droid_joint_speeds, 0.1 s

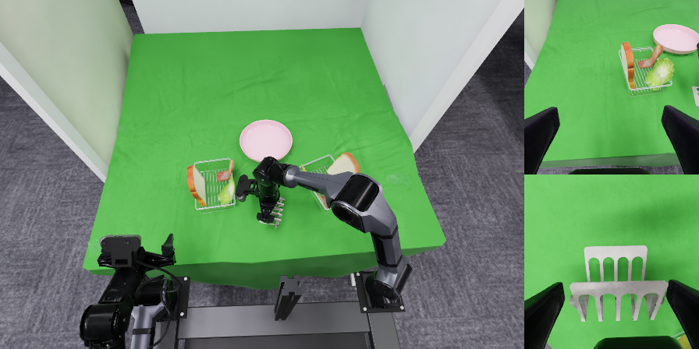R joints 50 120 -84 -3 60 -25, 265 -9 59, -1 -2 -100, 97 -24 0, 100. L joints 0 0 -28 -1 64 1, 109 301 248, 86 -1 -51, -3 -100 -3, 100. Camera -140 28 933, 52 -2 -86, -5 -100 -1

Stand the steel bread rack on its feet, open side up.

[0.00, 0.00, 0.02, 0.00, -0.01, 0.00, 0.00, 0.00, 0.00, 0.00, 0.00, 0.00, 0.00, 0.00]
